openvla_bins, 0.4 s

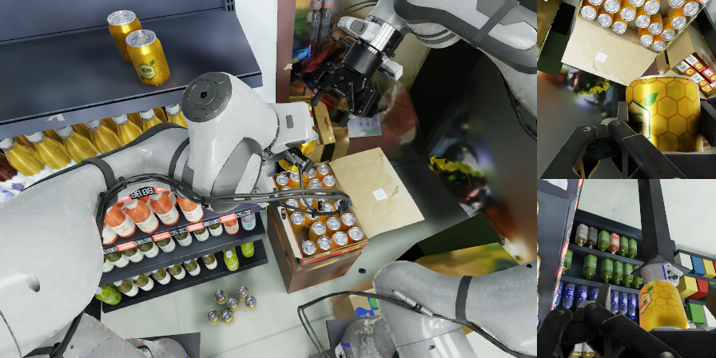R 137 -150 687, -49 77 41, 63 64 -44, 89. L 58 -53 653, 39 13 91, -71 -58 39, 65. Camera 410, 0 -55 -84

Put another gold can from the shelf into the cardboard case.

117 132 114 127 119 122 254 134 125 136 125 127 130 72
